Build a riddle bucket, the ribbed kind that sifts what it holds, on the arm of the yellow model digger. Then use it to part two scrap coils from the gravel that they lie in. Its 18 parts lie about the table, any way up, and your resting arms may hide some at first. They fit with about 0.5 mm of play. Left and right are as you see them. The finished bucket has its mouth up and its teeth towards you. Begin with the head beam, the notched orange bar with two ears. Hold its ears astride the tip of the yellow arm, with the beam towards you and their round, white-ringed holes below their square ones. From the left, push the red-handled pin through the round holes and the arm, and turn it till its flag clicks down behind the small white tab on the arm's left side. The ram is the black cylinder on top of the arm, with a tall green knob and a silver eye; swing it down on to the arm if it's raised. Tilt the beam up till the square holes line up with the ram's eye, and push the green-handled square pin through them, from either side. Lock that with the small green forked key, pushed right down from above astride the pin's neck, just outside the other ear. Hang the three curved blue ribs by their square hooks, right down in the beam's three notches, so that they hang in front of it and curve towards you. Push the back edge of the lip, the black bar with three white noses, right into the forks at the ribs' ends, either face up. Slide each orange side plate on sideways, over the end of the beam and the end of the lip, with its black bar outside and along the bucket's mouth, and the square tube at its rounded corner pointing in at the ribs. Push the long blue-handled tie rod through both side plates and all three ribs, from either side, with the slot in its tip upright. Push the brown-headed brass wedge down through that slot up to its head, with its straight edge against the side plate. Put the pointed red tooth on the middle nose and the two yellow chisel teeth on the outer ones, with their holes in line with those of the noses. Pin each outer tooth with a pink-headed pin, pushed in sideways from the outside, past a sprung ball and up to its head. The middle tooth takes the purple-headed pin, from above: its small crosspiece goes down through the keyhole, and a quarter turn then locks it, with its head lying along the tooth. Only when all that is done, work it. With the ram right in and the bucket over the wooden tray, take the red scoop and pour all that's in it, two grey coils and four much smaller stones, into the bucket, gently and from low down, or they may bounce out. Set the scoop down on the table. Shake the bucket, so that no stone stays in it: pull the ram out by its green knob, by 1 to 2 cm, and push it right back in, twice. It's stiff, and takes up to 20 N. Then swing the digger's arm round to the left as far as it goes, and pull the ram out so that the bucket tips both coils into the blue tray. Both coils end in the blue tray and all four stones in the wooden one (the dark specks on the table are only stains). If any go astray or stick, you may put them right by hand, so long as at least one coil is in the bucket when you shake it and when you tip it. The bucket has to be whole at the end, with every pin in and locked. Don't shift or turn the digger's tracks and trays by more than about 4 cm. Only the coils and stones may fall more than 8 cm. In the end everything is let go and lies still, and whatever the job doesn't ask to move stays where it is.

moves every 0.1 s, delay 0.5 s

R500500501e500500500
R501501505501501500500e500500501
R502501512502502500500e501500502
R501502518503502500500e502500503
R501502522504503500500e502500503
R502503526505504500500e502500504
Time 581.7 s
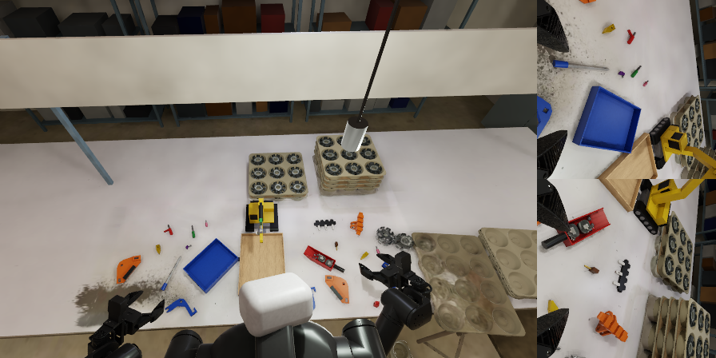C550 R606771365463557573590504543092e576764262 L388770327525558577595502468093e429753220

R502503529505504500500e503499505
R502503532505505500500e504499505
R502503534506506501500e503499506
R501505534506507501500e503499506
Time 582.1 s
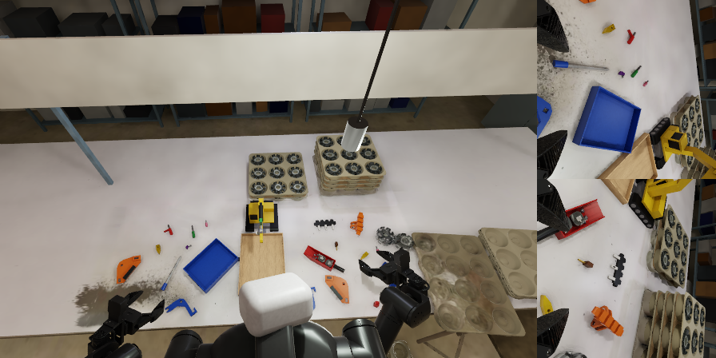C550 R607771371465554576592502540092e577764263 L388770327525558577595502468093e429753220

R502507533505509502500e503499506
R502507532504509503500e504499507
R502509531503510503500e505499508
R503510530502511503500e505499507
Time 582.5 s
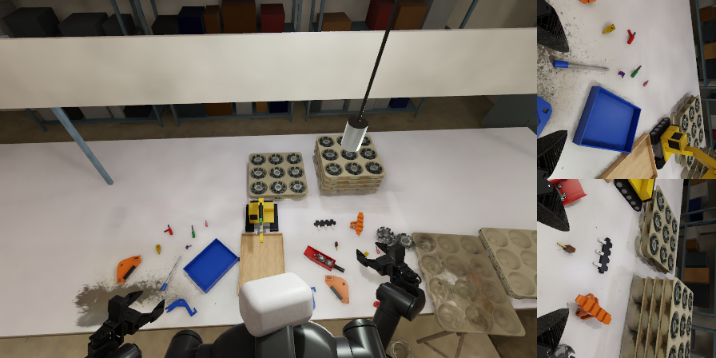C550 R608772383472548583595499533092e578764265 L388770327525558577595502468093e429753220

R502513526502511504500e504499507
R504515523501511504500e504499506
R505519519499511504500e504499506
R505519516498512503500e504498507
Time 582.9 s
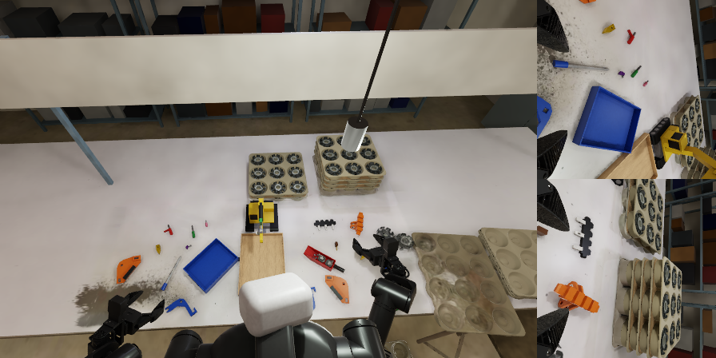C550 R610775396483541590598500519092e579764267 L388770327525558577595502468093e429753220

R504520512498512503500e503499505
R503521509497511504500e503499505
R504522505496510504500e503499505
R503520503496509503500e503499505
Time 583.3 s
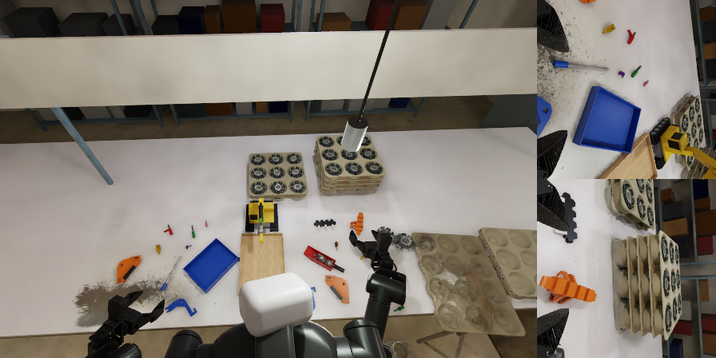C550 R613780406496539592600505502092e581763270 L388770327525558577595502468093e429753220

R503519501496508502500e502499504
R502517500496507501500e502499503
R502514499497506501500e502499503
R500510500498504501500e501499502
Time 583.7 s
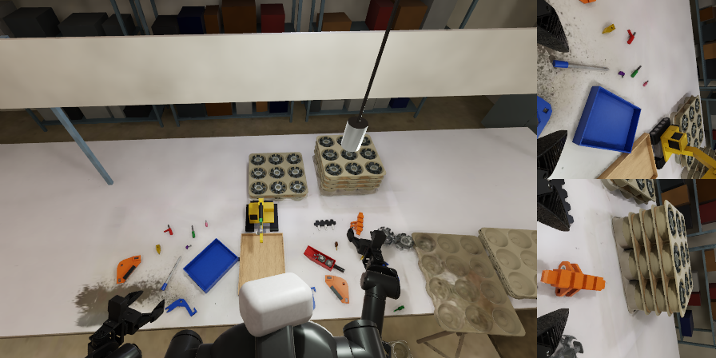C550 R615788411511542590598510484092e582763272 L388770327525558577595502468093e429753220

R500506500e501500502
Re500500501
hold
hold
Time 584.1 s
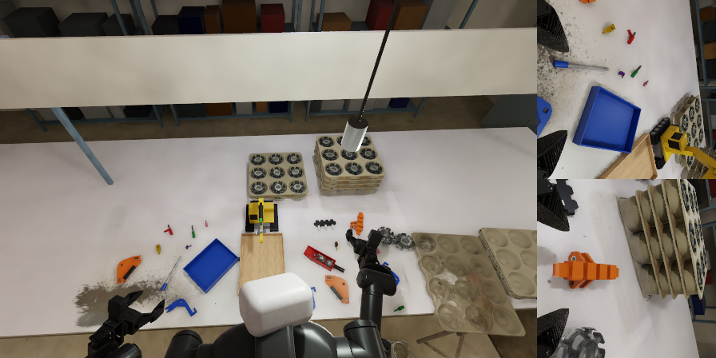C550 R617795411520547586595511471092e583762273 L388770327525558577595502468093e429753220

hold
hold
R500502502500500500478
R500503505500500500478
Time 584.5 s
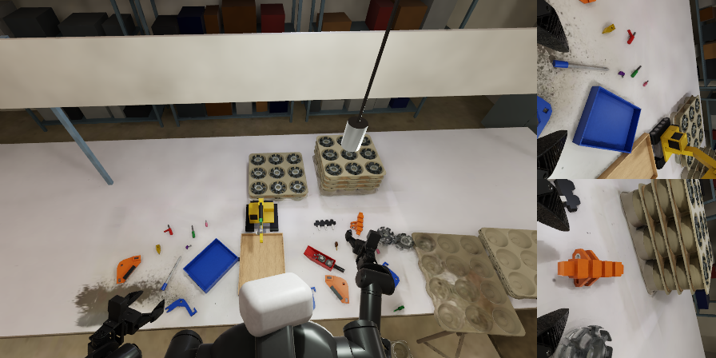C550 R617797411522549585594511469092e583762274 L388770327525558577595502468093e429753220

R500505507499500501460
R501505509499500501471e510496507
R502505510500500500475e512495507
R503506509500500499487
R500506507499500500493
R501503505
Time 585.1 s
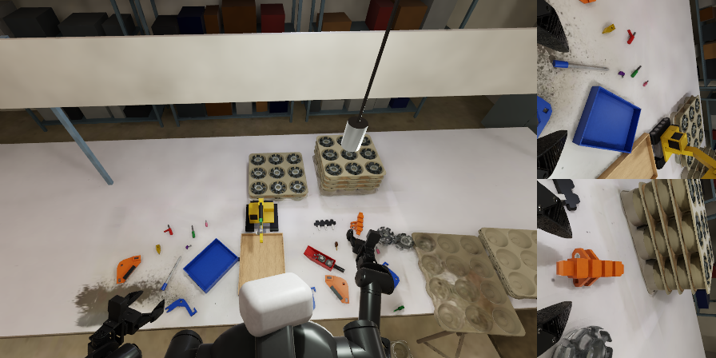C550 R618798412522549584594511469073e583762275 L388770327525558577595502468093e429753220

R502502505
R501502502e506497501
Re506498499
R500501499500499499460
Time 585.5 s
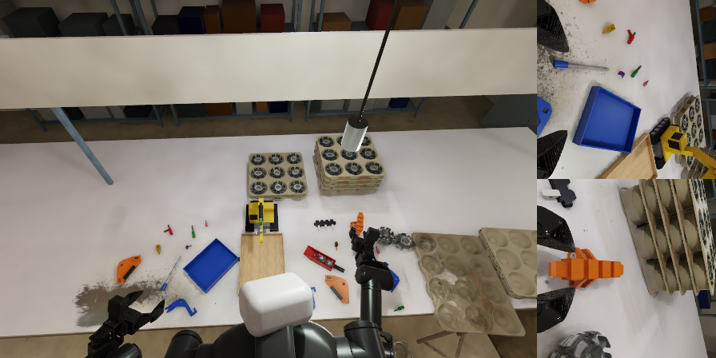C550 R618801415522549584594512468044e586761278 L388770327525558577595502468093e429753220

R500502499500500500460
R500502499500500500466
R500502499500500500473
R500502499500500500473
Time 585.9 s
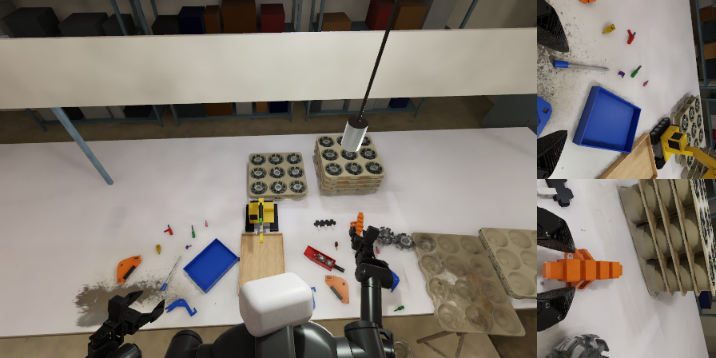C550 R619801417522549584594512468043e587760280 L388770327525558577595502468093e429753220

R500502499499500500473
R499496499
R499490499
R501486500
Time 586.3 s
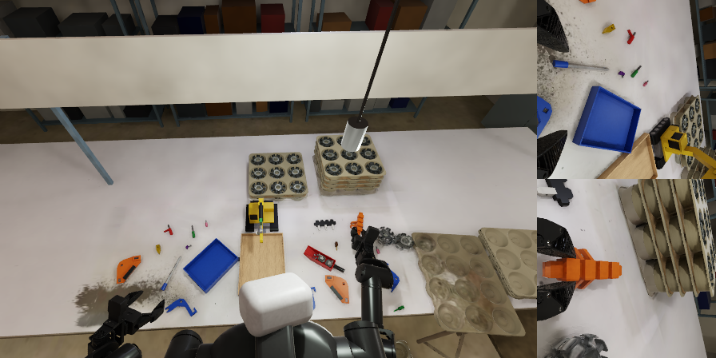C550 R619801417522549584594511469028e588760279 L388770327525558577595502468093e429753220

R504483500
R503482500
R502481501
R502487501
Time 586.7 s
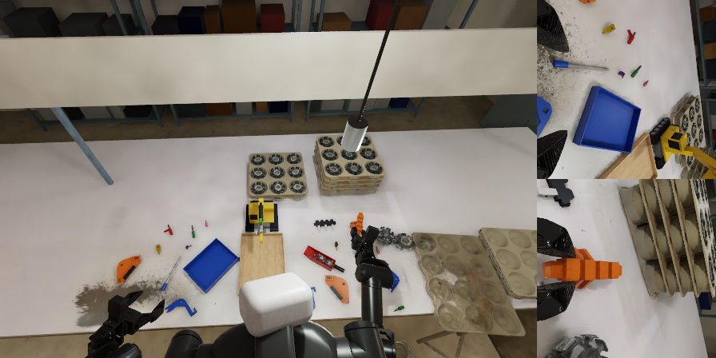C550 R618800417522550584594511469028e588760279 L388770327525558577595502468093e429753220

R503493501e506498498
R502498500e506498498
hold
hold
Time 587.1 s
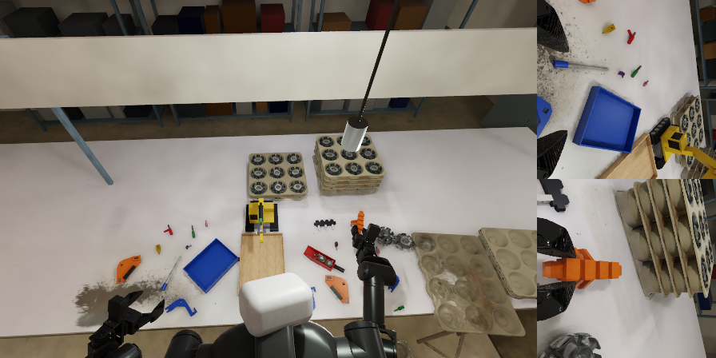C550 R618795416522550584594511469028e589759279 L388770327525558577595502468093e429753220

hold
hold
R499492503503499499490e500500499
R492471513508495496490e500500498
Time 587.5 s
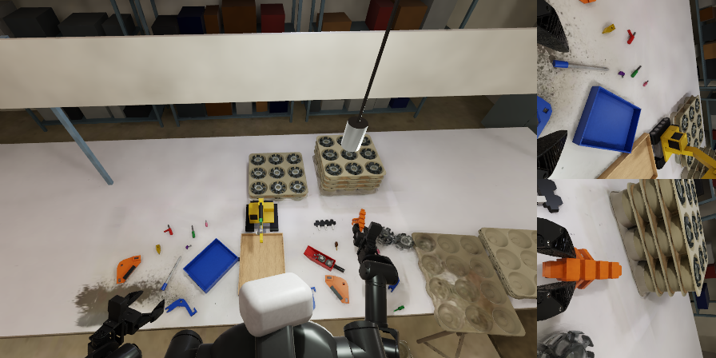C550 R619792417522549584594511469028e590759279 L388770327525558577595502468093e429753220

R479442523515490491490e501500498
R463412529523485486490e501500498
R442390525528479481490e501500497
R419378512531474477490e501500496
R397372493533470474490e501500496
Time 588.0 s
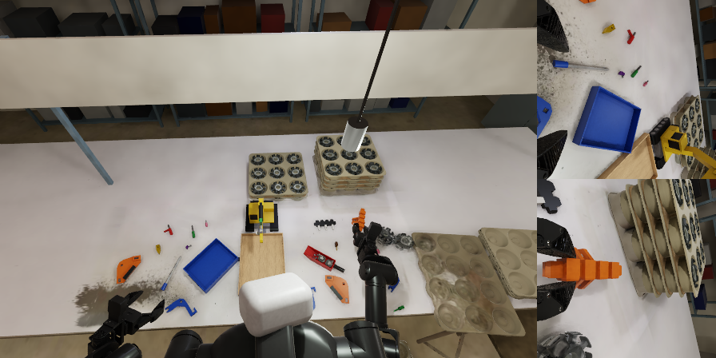C550 R618790418521547586595511470028e590759279 L388770327525558577595502468093e429753220

R379380469533468471490e500500496
R424434475519481483490e500500497
R422446462518481482490e500500497
R397441438524476472490e501500496
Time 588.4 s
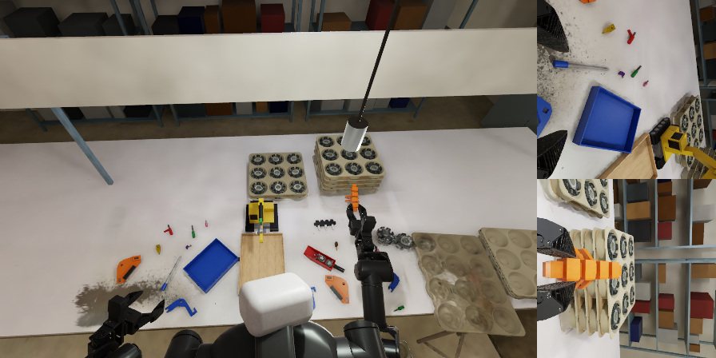C550 R600752427505511599600495496028e591759278 L388770327525558577595502468093e429753220

R378441415528471467490e501500496
R398470417523476469490e501500496
R422487427519482474490e500500496
R445496443514487480490e500500497
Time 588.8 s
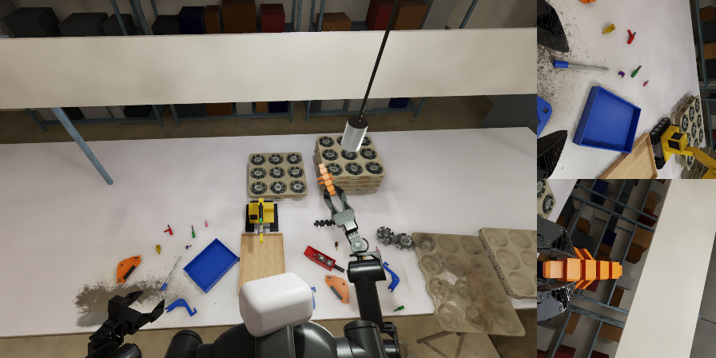C550 R562713417467477591589460522028e591759277 L388770327525558577595502468093e429753220

R469500466508493488490e500500498
R489500487503498496490e500500499
R498501498
hold
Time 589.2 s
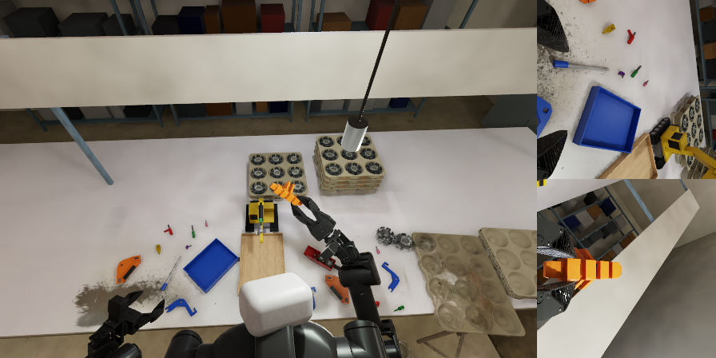C550 R520695385427472562553419526028e591759276 L388770327525558577595502468093e429753220

hold
hold
R492531500497498493490e503499495
R477602493488494477490e507498481
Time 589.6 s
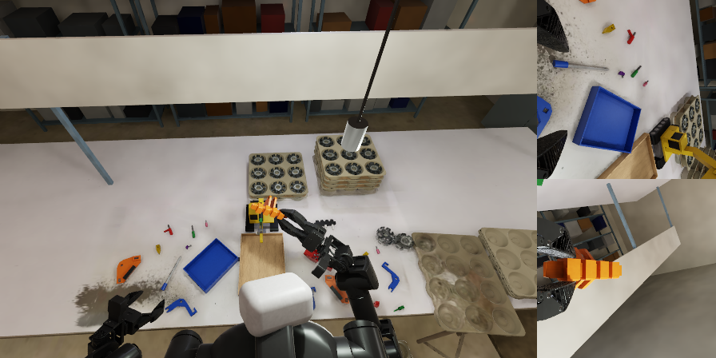C550 R509695373418477553539410521028e591759274 L388770327525558577595502468093e429753220

R472661478480491465490e510497469
R484608480486494478490e506498478
R493568480490495487490e504498486
R498532489496497493490e502499494
R499518495497499497490
hold
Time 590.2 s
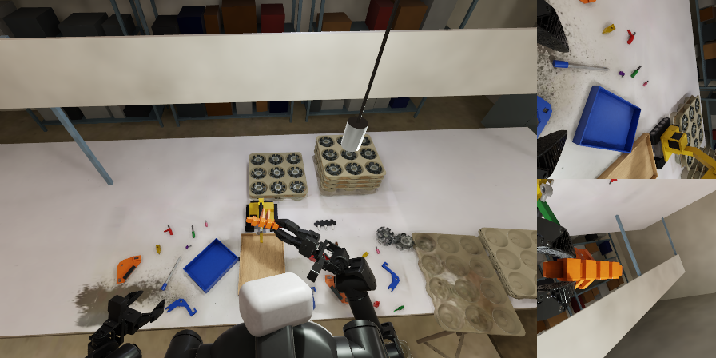C550 R504720371413501549517406531028e593758271 L388770327525558577595502468093e429753220

hold
hold
R500501502
R501501504
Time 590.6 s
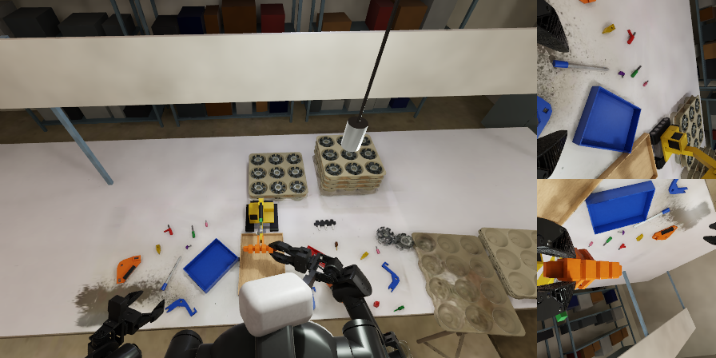C550 R501747364412523543497409542028e595758265 L388770327525558577595502468093e429753220

R501501505
R500500504
R500500503
R500500503
R500500504
R500499504
